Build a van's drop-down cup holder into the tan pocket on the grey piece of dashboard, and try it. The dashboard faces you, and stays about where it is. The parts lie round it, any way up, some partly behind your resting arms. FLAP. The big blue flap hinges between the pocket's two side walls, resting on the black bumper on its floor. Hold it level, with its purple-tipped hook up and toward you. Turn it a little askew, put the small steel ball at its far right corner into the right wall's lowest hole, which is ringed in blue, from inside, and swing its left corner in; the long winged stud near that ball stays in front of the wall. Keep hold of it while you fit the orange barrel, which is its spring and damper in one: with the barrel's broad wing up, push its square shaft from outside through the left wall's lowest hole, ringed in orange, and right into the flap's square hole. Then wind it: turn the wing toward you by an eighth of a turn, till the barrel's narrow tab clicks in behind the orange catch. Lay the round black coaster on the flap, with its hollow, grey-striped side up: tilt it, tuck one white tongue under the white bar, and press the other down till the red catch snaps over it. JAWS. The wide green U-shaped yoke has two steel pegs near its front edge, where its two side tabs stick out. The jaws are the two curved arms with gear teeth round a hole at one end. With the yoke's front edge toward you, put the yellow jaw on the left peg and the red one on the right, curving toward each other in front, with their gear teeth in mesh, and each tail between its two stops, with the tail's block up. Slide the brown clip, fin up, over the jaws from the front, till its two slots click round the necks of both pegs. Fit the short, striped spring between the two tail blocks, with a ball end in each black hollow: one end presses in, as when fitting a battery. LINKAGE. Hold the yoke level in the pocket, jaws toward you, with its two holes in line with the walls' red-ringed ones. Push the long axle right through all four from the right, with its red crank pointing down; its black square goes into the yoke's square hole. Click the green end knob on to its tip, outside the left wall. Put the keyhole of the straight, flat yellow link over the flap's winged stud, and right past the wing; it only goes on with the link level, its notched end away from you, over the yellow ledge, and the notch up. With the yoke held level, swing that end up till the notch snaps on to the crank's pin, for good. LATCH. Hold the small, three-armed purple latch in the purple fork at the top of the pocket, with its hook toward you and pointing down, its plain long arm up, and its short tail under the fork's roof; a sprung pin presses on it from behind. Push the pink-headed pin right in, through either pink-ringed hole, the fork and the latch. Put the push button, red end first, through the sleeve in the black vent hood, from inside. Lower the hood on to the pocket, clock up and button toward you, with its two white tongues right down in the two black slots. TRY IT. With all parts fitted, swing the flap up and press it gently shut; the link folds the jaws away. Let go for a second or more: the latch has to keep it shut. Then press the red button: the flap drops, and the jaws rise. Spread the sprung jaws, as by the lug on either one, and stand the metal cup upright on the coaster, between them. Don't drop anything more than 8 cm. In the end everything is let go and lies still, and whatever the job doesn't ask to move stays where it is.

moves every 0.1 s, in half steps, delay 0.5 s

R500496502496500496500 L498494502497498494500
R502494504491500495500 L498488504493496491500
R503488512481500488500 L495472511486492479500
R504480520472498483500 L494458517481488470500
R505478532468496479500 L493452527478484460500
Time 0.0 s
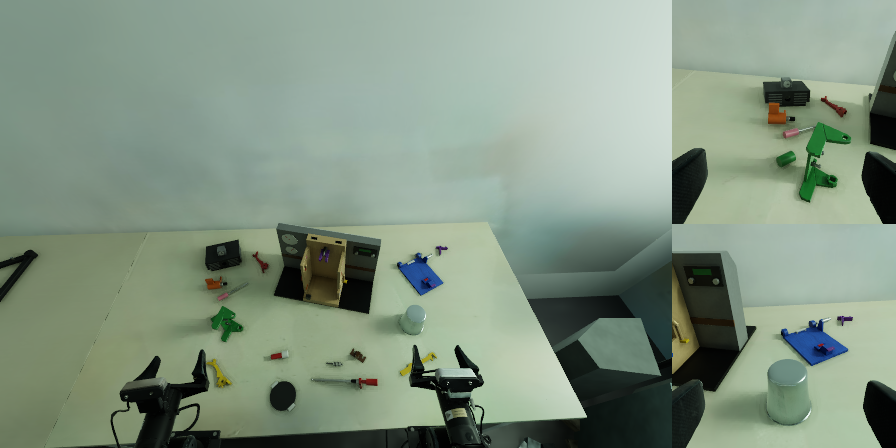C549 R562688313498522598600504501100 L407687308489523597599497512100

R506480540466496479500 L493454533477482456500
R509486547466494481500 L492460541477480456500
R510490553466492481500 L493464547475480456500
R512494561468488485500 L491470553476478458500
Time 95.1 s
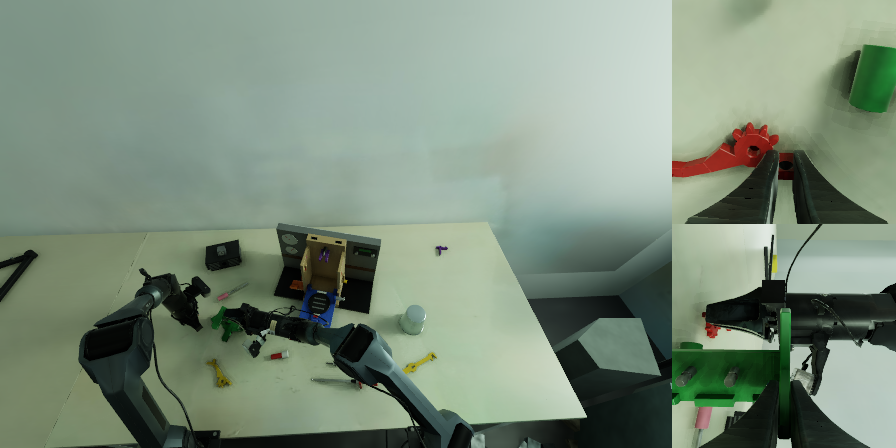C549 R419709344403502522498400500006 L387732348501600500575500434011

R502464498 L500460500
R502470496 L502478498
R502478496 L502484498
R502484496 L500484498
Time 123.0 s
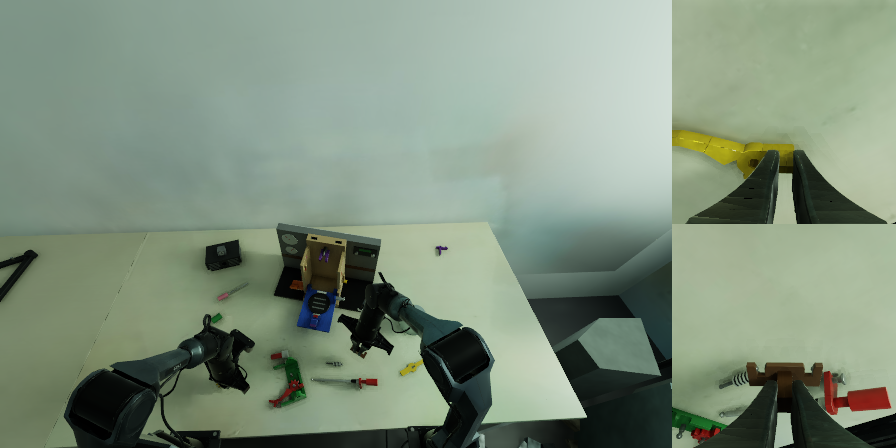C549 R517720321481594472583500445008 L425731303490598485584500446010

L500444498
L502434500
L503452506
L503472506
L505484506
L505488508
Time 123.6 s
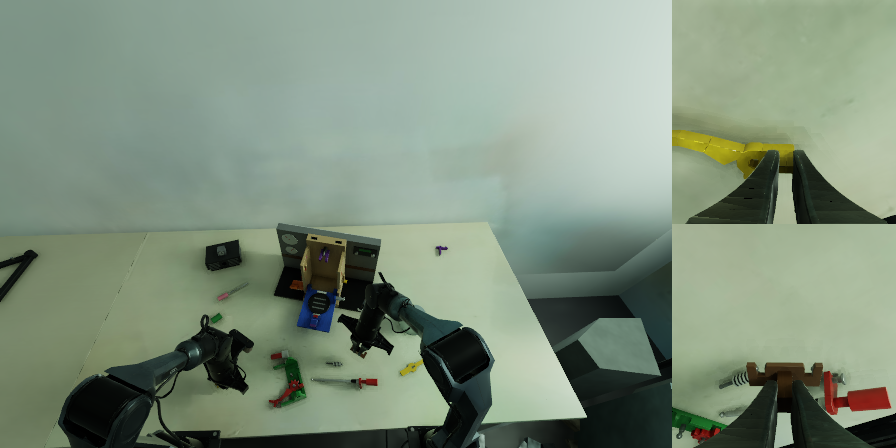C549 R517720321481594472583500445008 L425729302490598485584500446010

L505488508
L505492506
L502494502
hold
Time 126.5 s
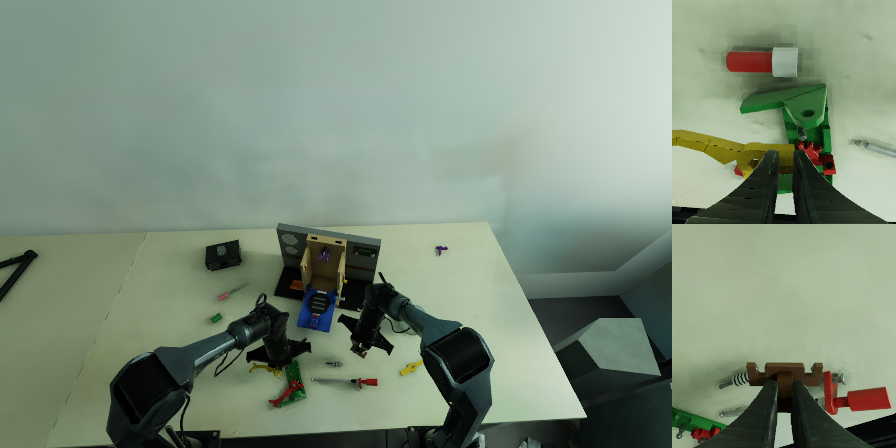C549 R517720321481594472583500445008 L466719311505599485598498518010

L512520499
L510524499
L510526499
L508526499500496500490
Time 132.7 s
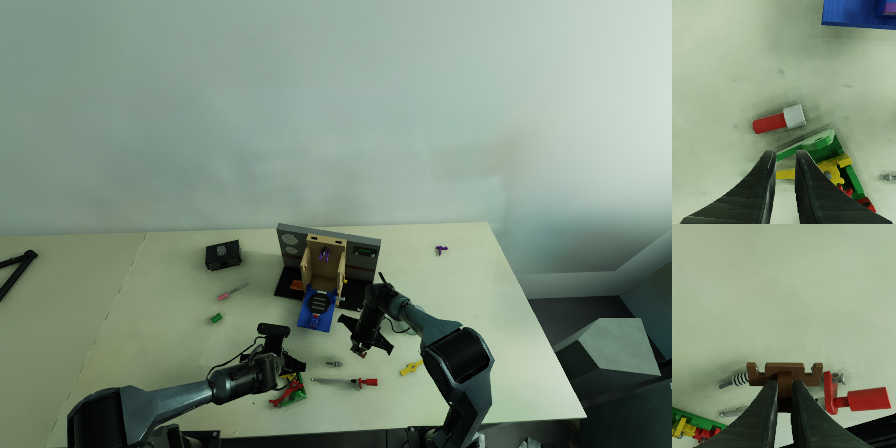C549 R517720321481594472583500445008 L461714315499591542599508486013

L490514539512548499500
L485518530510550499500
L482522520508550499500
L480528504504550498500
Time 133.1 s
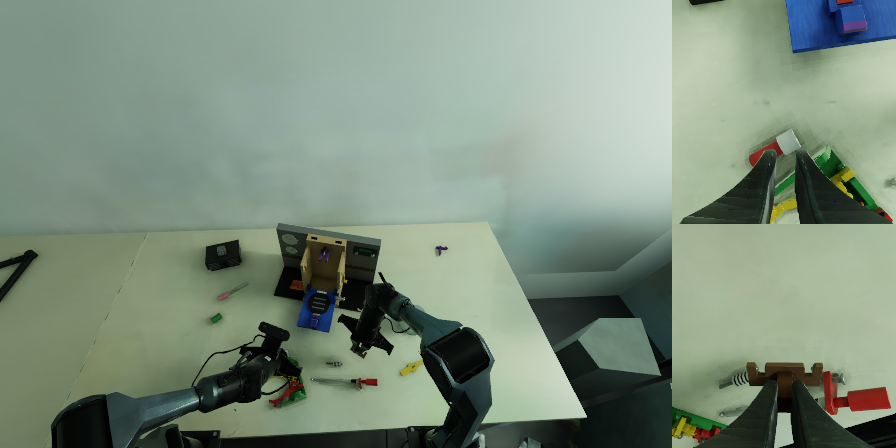C549 R517720321481594472583500445008 L461714320514584553592508462013

L481528494502550496500
L484526480501550492500
L485522467501550490500
L490516457501546486500
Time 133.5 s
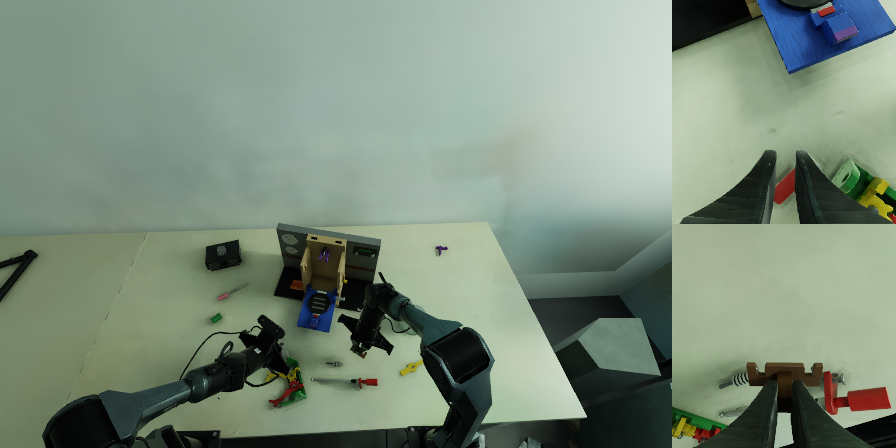C549 R517720321481594472583500445008 L459716325528581552581510442013

L493508454499540486500
L496504458499532486500
L498500466499524488500
L499500472499518488500
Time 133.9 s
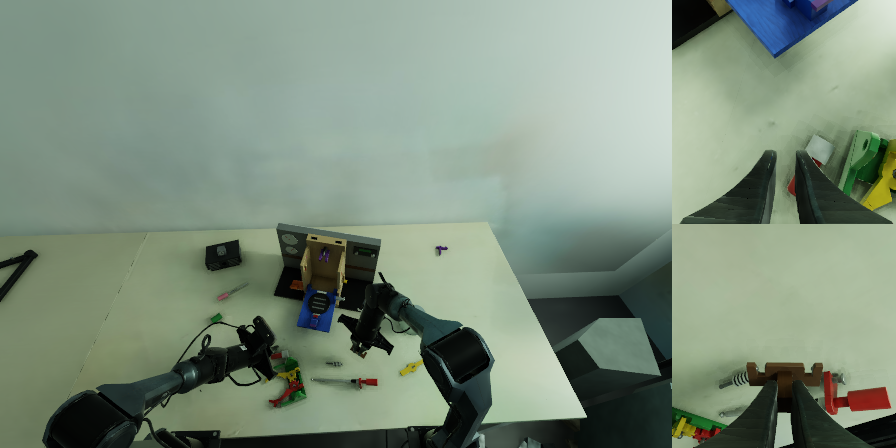C549 R517720321481594472583500445008 L455721324545579542560508420013

L500498476499514490500
L500498476497512490500
L500498476497512490500
L500500478497510492500
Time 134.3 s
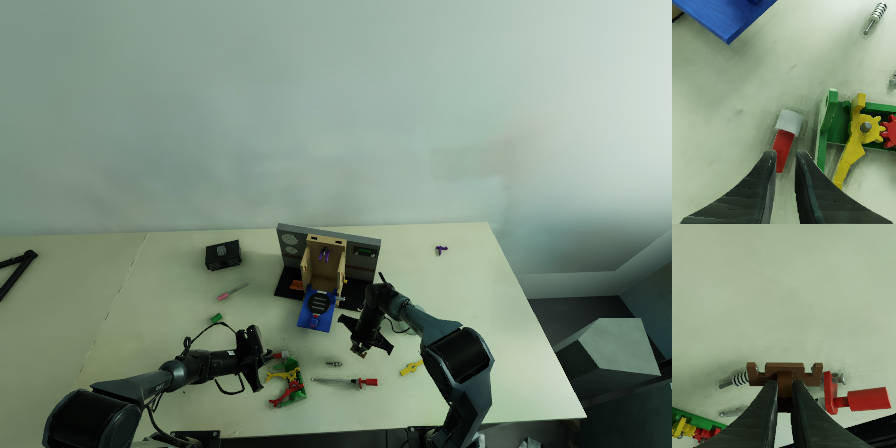C549 R517720321481594472583500445008 L454722318557576532544504411013

L500500482497508494500
L499500488497504494500
L499500492
L499502494
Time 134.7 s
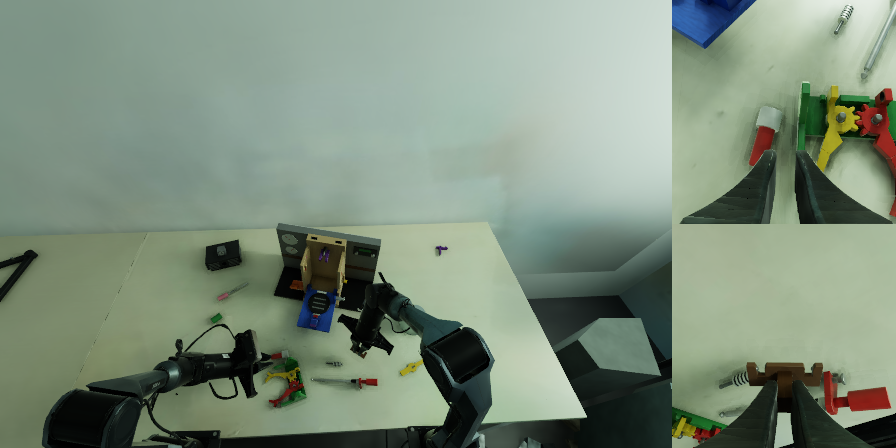C549 R517720321481594472583500445008 L454721314564572526536502407013

L499502494
L500502496
L500502496
hold
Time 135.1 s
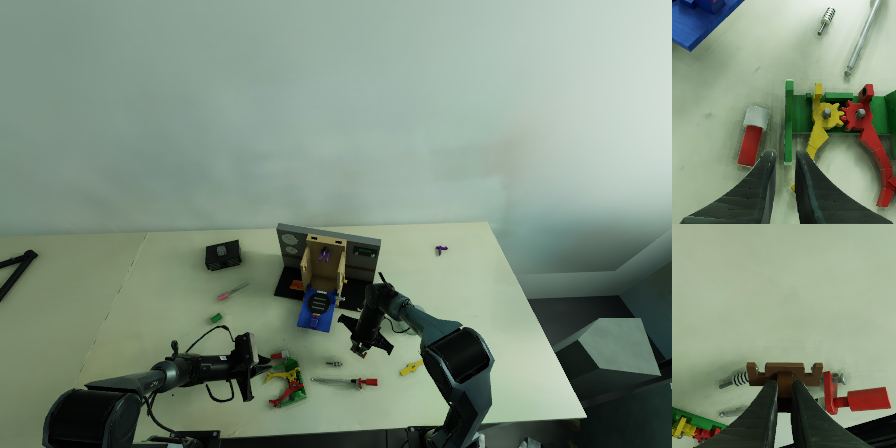C549 R517720321481594472583500445008 L454721312567570524533501406013

hold
hold
hold
hold
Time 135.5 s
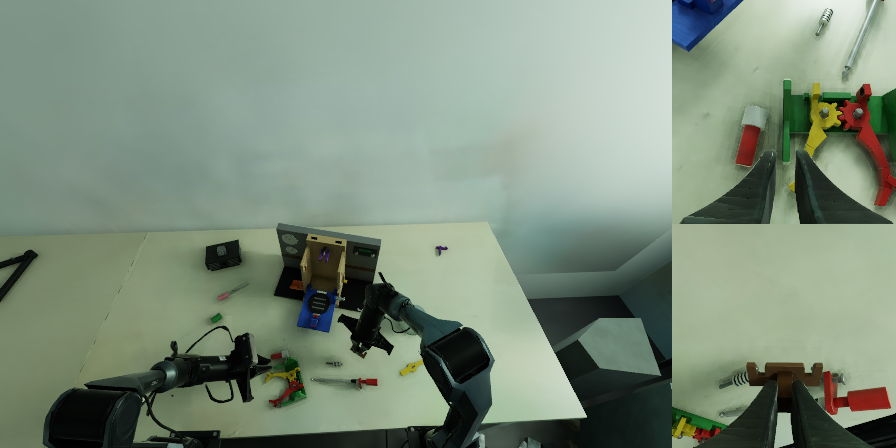C549 R517720321481594472583500445008 L454721312567570524533500406013

L509514505
L515530509
L522540514
L526542517
L526534515
L524526516
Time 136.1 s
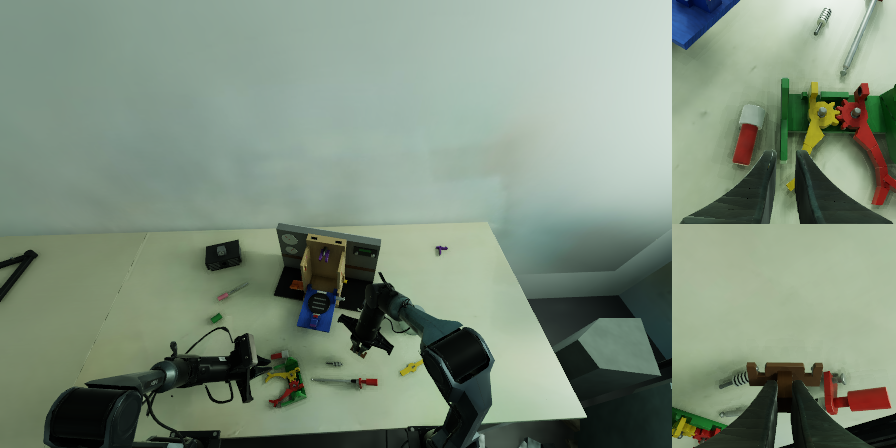C549 R517720321481594472583500445008 L454722312567570523533499406013

L518512514
L511502513
L507496511
L507496509
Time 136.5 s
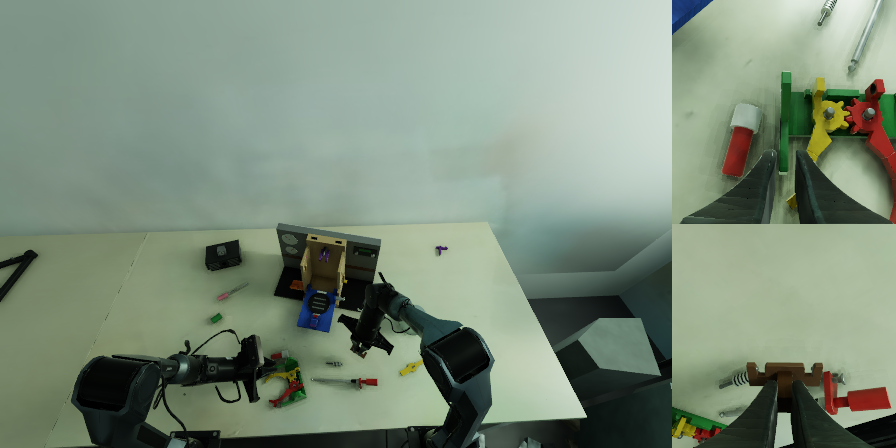C549 R517720321481594472583500445008 L458729313567571522533498406013

L507496509
L505496508
L503498506504500500486
L502500502502500500486
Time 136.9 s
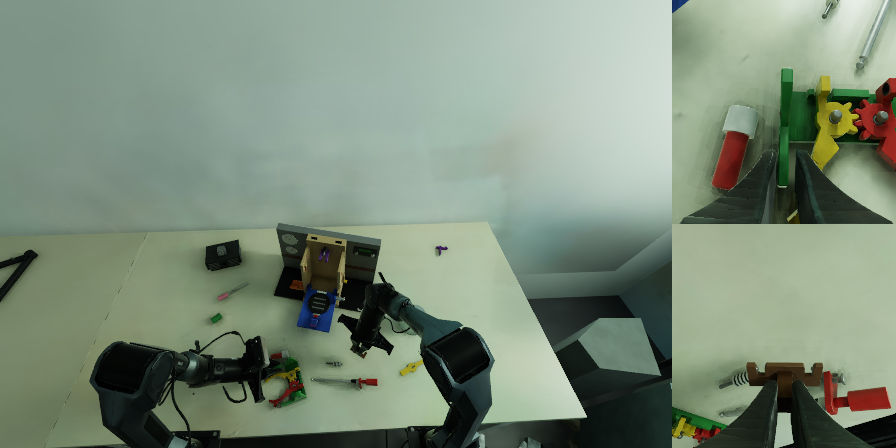C549 R517720321481594472583500445008 L459731313567571522534498406013

L500500500502500500495
L500500498500500500495
L500500498500500500495
hold
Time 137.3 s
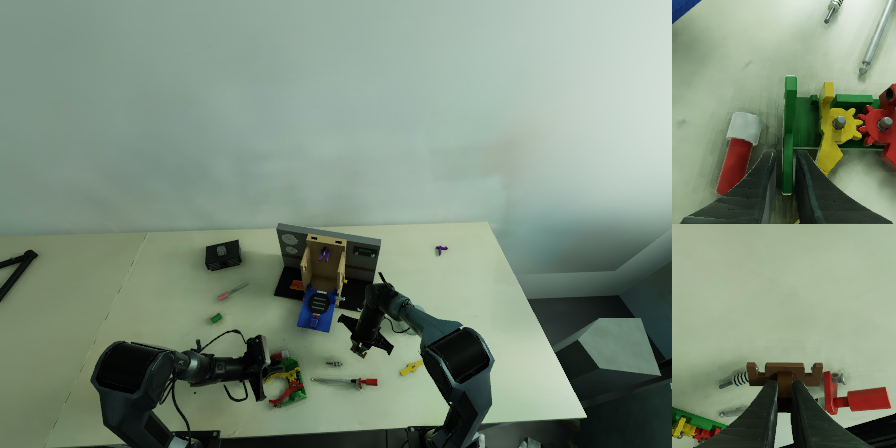C549 R517720321481594472583500445008 L460731314567570523533499406009

hold
L500482498
L500462498
L500442498
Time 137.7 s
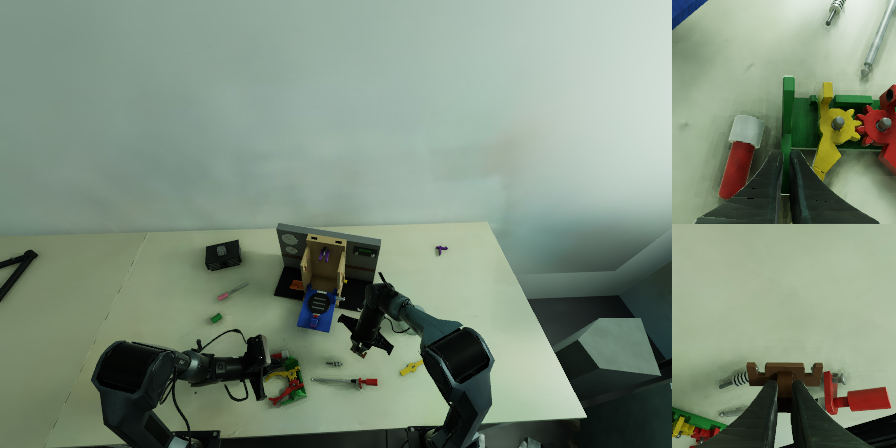C549 R517720321481594472583500445008 L460731315567570524533500406006

L498432498
L498450500
L496474502
L494490505
L497494506
L497494508
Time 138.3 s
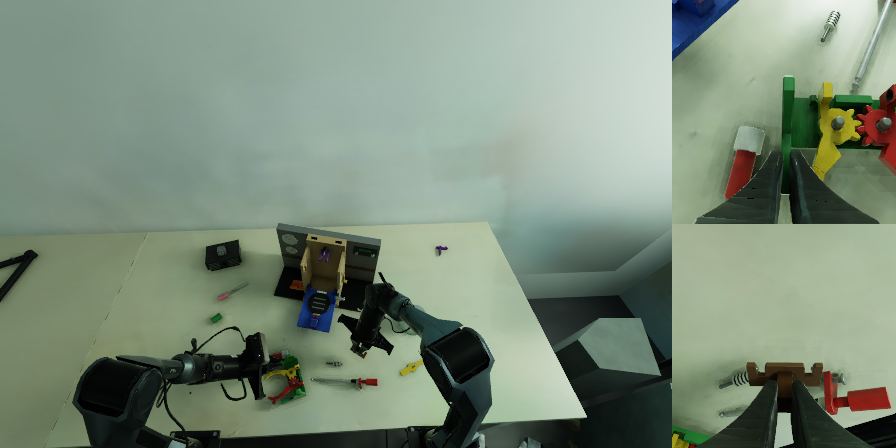C549 R517720321481594472583500445008 L460723314568569524533500406006

L497496508
L497496506
L498498504
hold
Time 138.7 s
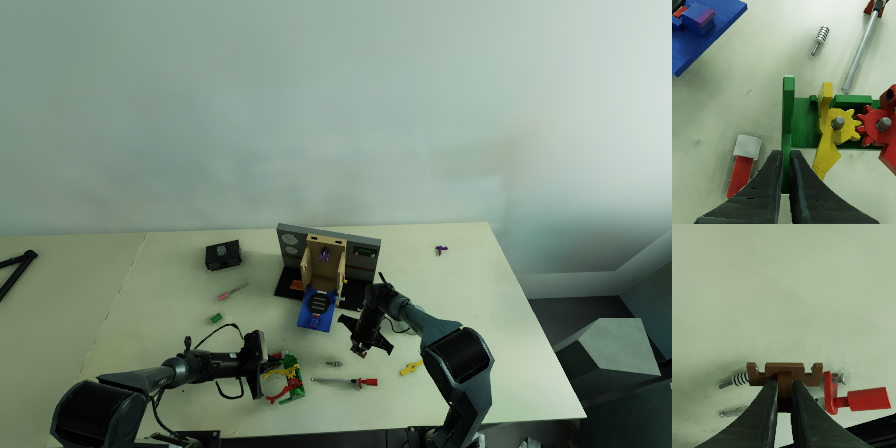C549 R517720321481594472583500445008 L460720313568570522532499405006

hold
hold
hold
R486478499504504500492 L490496515504496502495
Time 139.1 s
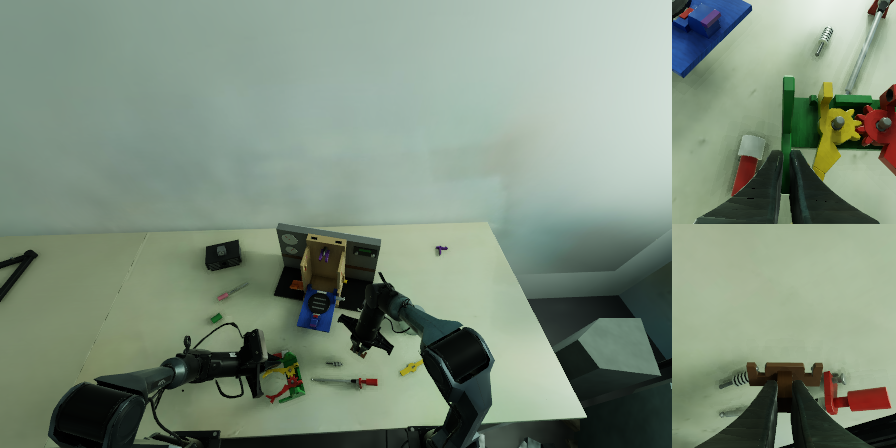C549 R517720321481594472583500445008 L460720314567570524533500406006

R472456501508508501492 L481492526509492505495
R448444499510512503492 L467486546515486509495
R434446499510514503492 L458484559517482512495
R428452499508516503492 L452482565519482512495
R424464500509516505492 L452482563521482512495
R420472500507518507492 L454482561521482512495
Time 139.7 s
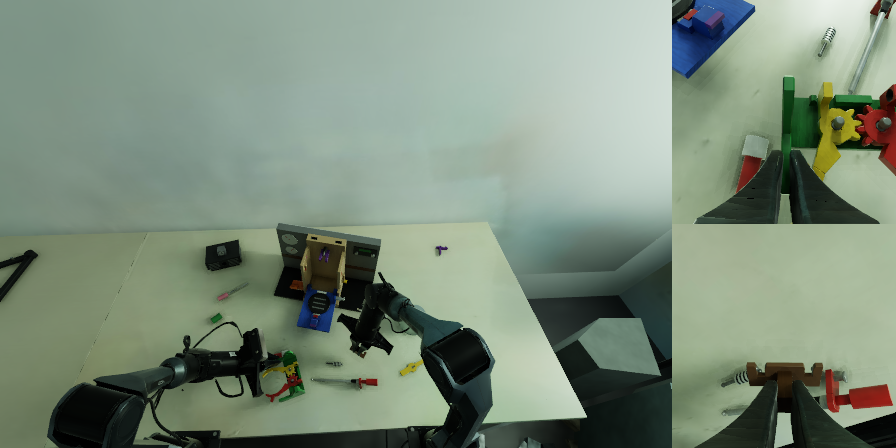C549 R515717321480594474582502443008 L459719316566570526534502406006

R414478501507518507492 L454482559519482512495
R434488503505514506492 L467486546515486509495
R430492505505516508492 L479490528508490503495
R424494504505516508492 L488494517506494501495
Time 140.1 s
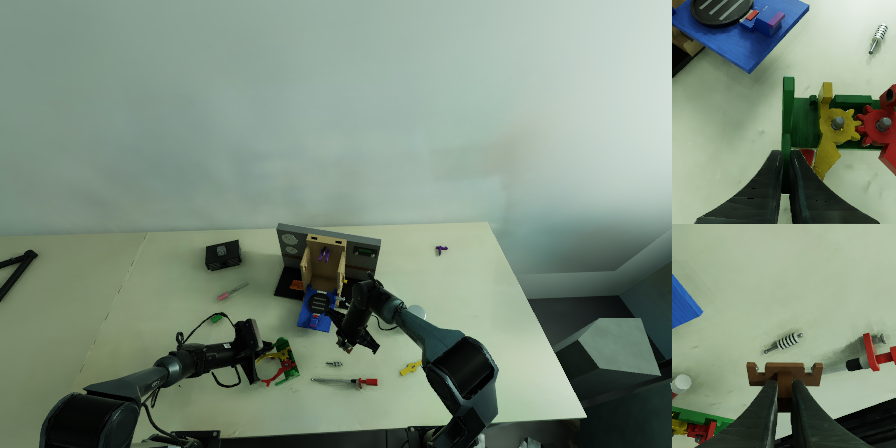C549 R503709322477595481578507438008 L452717325559571539543514411006

R412490507505520508492 L491494513
R430494505503514506492 L493496511
R432494505505514506492 L495498509
R426494506505516506492 L494500505
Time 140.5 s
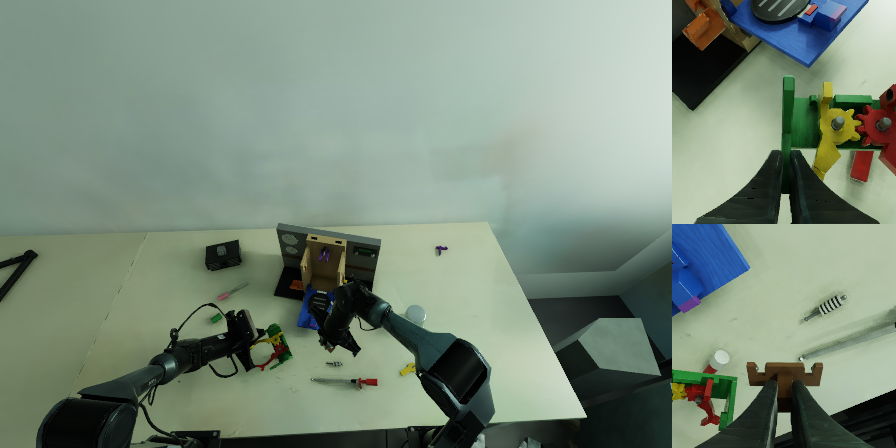C549 R493706321473595486573511433008 L447715332552570549548523415006

R416492507507518507492 L496500504
R434494507505514506492 L496500504
R432502507505514508492 L498500502
R426508508505514508492
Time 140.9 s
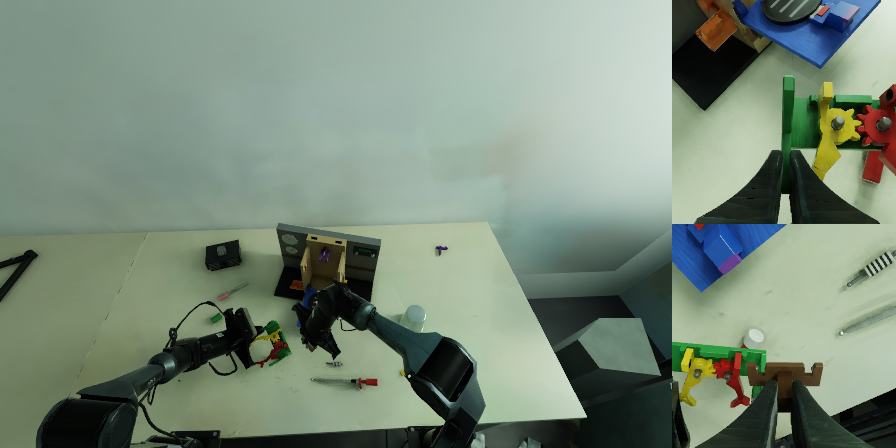C549 R480703321468594490567515427008 L446714334551569551549525417006

R422512508505516508492
R440512504505512506492
R458522506503510506492
R469530509503506506492
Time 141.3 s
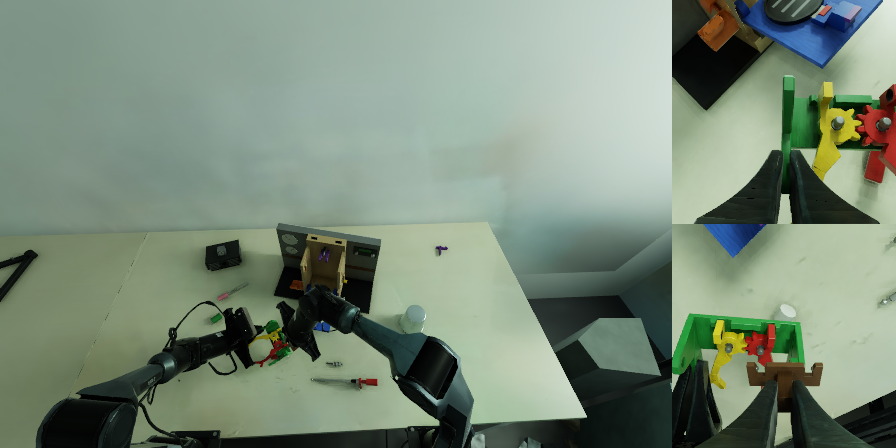C549 R468701321465593496560519422008 L446714334551569551549526417006

R473534511503506506492
R477534508500504504492
R481530506500504504492
R484528504
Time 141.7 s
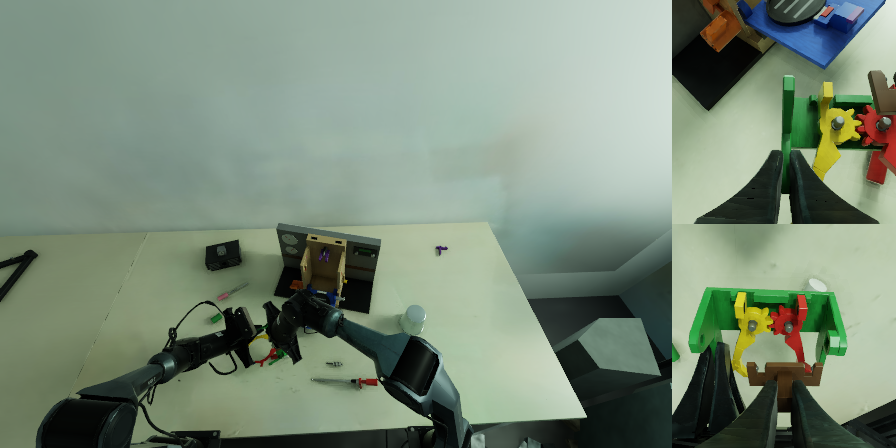C549 R459703321462592500554522419008 L446714334551569552549526417006

R486524501
R492524501
R494526503
R496526504
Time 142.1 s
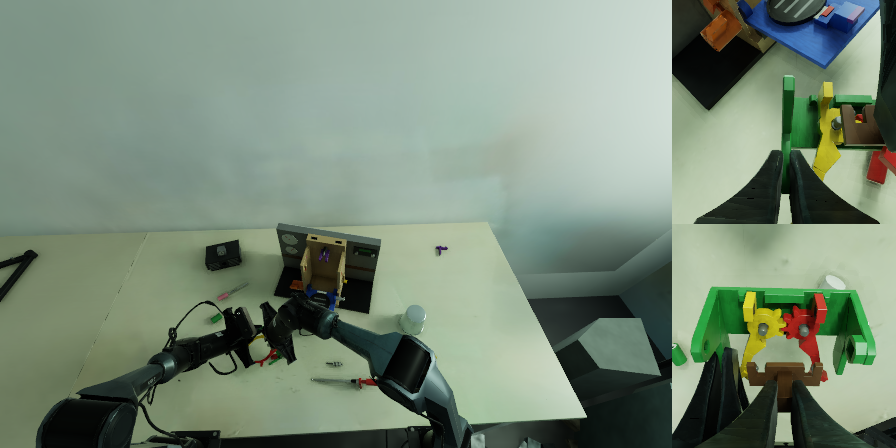C549 R455707323460592502551525418008 L445714334551569552549526417006

R498524502
R500520500
R500516500
R500514500
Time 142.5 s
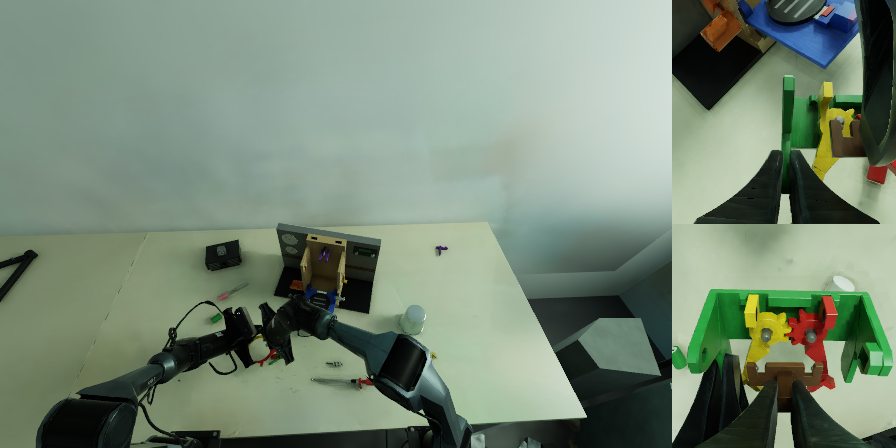C549 R454709324459591503551526418008 L445714334551569552549526417006

R500514500
R500514500
R500512500
R500508500
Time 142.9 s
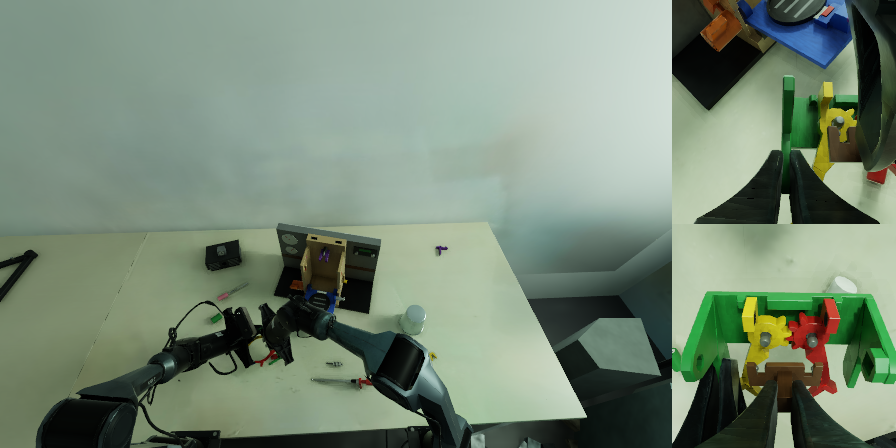C549 R453710324459591503551526418008 L445714334551569552549526417006

hold
hold
hold
hold
R502502502500502500492
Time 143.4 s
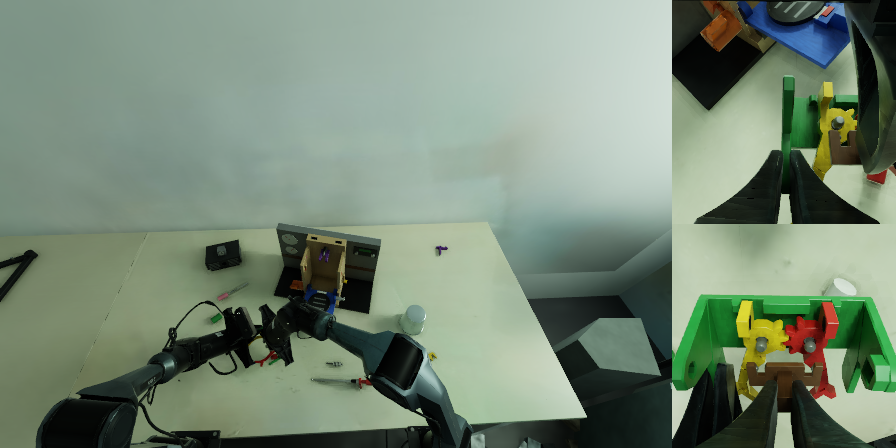C549 R453711324459591502551525417008 L445714334551569552549526417006

R502506504
R503510506498502502492
R503514508
R503512508
R503508508
R503502506
R502502504
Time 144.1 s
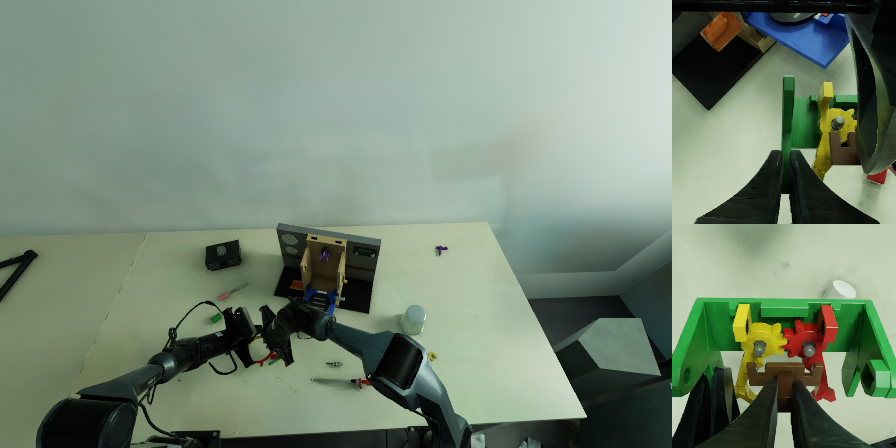C549 R453712324459591502550525417008 L445714334551569552549526417006

R502502504
R502500504
R502500504
hold
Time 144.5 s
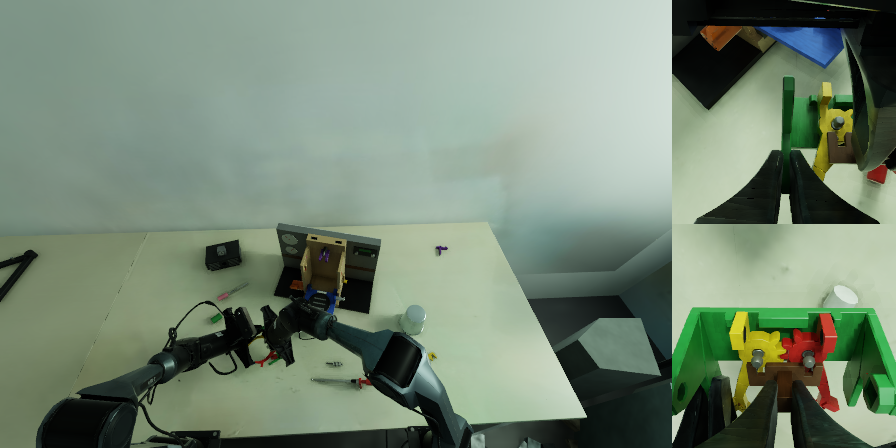C549 R454714324458591502550525417008 L445714334551569552550526417006

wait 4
R502502502
R506502503
R509502505
R513502507
R517502508
R521502510
R521502512
R519502512
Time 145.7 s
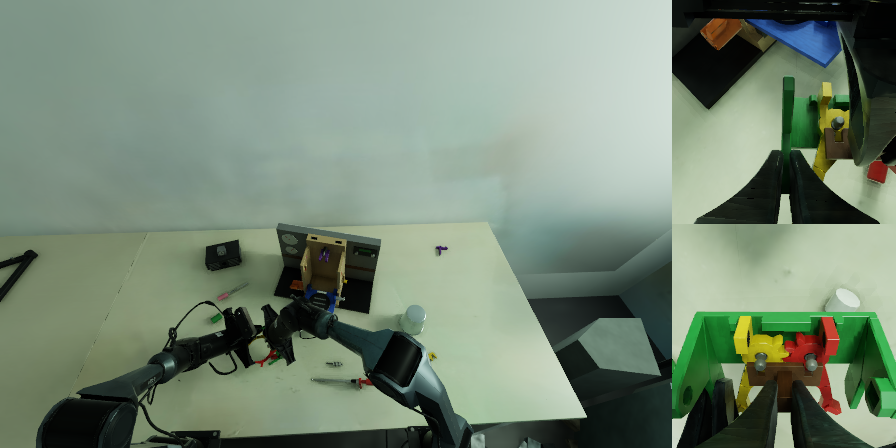C549 R454714325458591502550525417008 L445714334550569552550526417006

R519502512
R519502512
R519502512
R519502512
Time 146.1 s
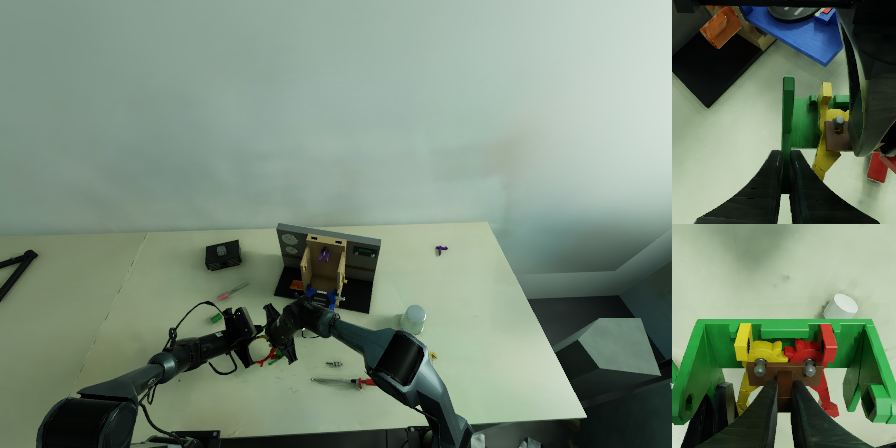C549 R455714325457590501550525417008 L445714334550569552550526417006

R515502510
R511502507
R504502502
R498500496
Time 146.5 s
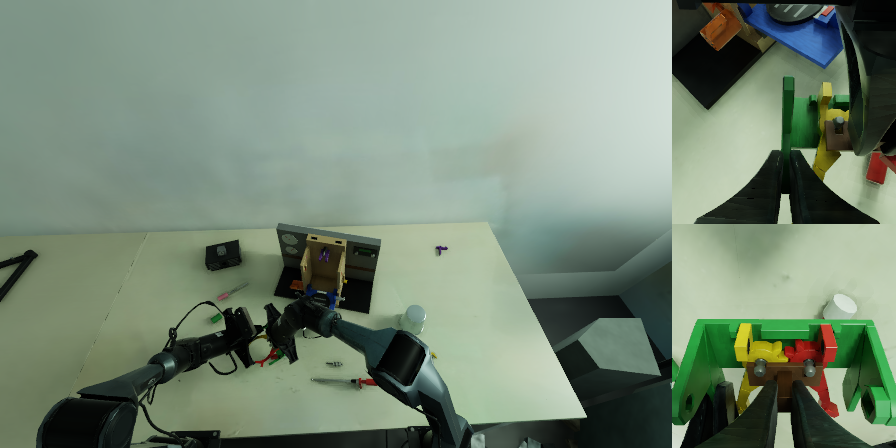C549 R455714325456590501550525417008 L446714334551569552550525417006

R498500496
R498498496
hold
R498500496
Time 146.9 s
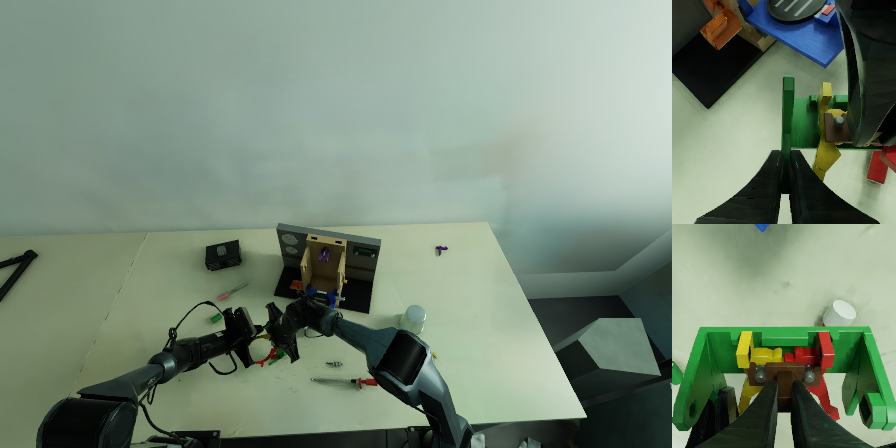C549 R456714326457590501549525417008 L445714334551569552550525417006

hold
R498498496
hold
hold
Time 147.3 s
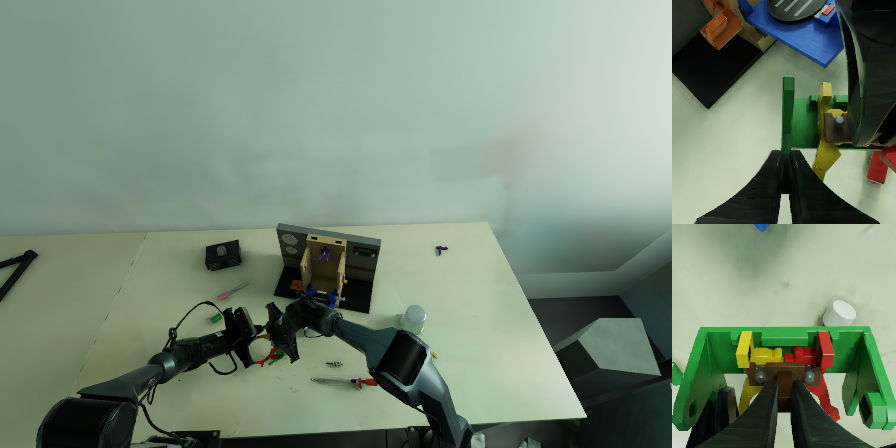C549 R456714326457590502549525417008 L445714334551569552550525417006

hold
hold
R498500498500500502514
R498500498500500502508
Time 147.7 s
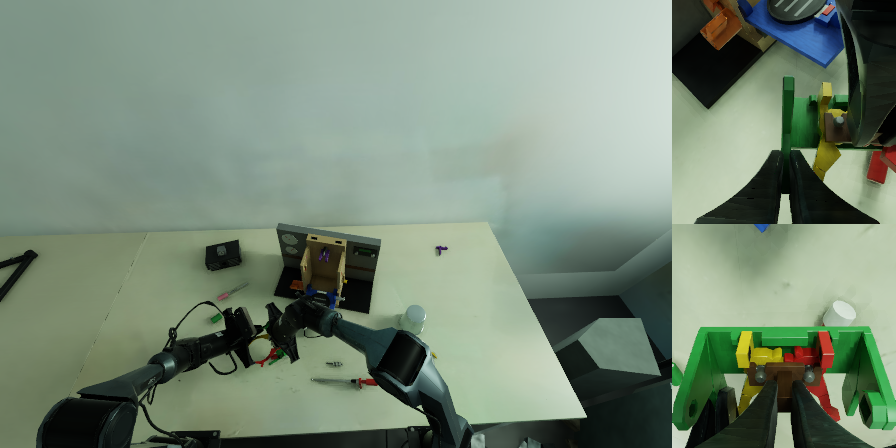C549 R456714326457590502549525417008 L445714334551569552550525417006

hold
hold
hold
hold
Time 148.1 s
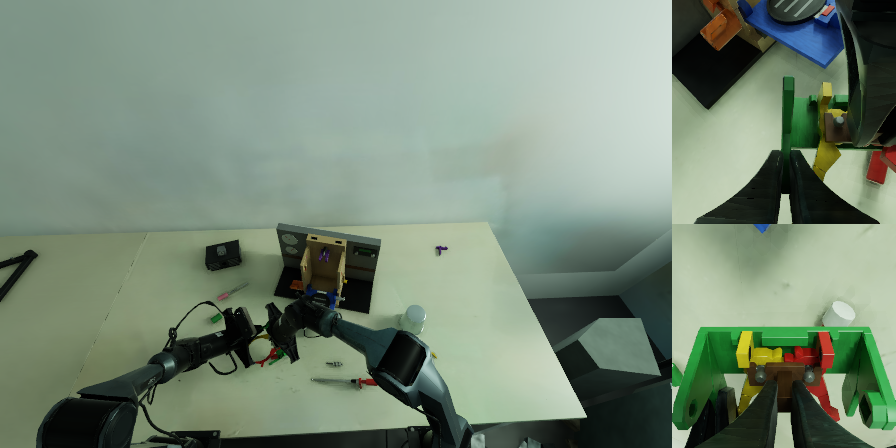C549 R456714326458591502549525417011 L445714334551569552550525417006

hold
hold
hold
R506478499
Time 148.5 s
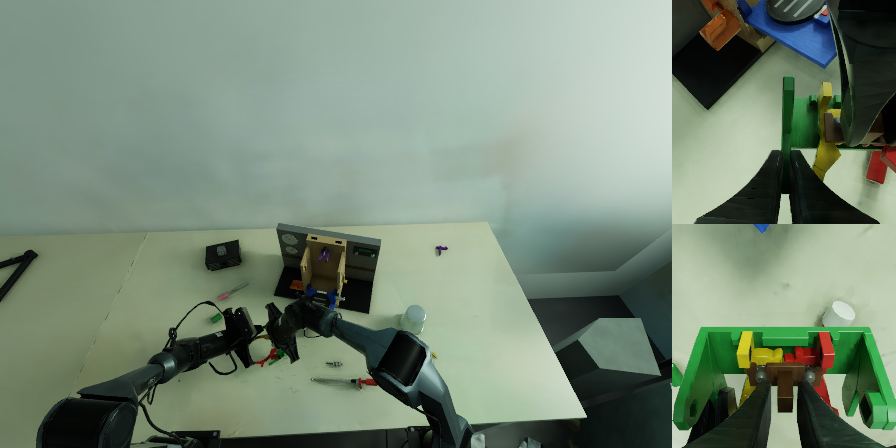C549 R456714326458591502549525417016 L445714334551569552550526417006

R514460499
R526436495500496500509
R538420496500494498509
R532436499
